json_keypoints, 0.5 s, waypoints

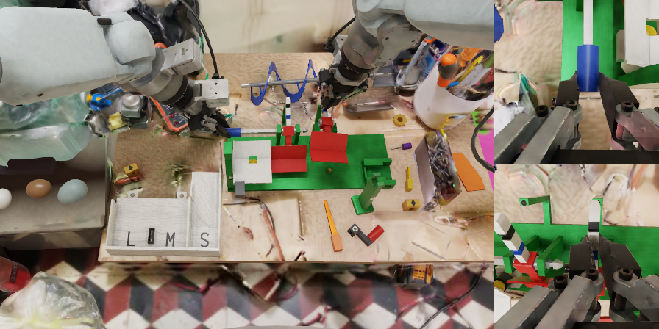R 598 -105 106, 8 17 -98, 3 -98 -17, 8. L 552 94 82, 2 -49 -87, -100 -3 0, 18. Camera 103 46 844, 44 1 -90, 1 -100 -1
{"right": {"points": [588.8, -125.4, 224.3, 597.6, -90.9, 108.8, 598.5, -118.4, 104.1]}, "left": {"points": [550.1, 153.6, 186.6, 533.2, 93.7, 82.3, 571.0, 95.0, 82.3]}}

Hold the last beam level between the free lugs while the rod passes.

{"right": {"points": [589.6, -125.3, 216.9, 597.4, -95.0, 100.6, 598.0, -114.7, 97.2]}, "left": {"points": [550.1, 153.5, 186.6, 534.9, 93.8, 82.2, 569.3, 94.9, 82.3]}}
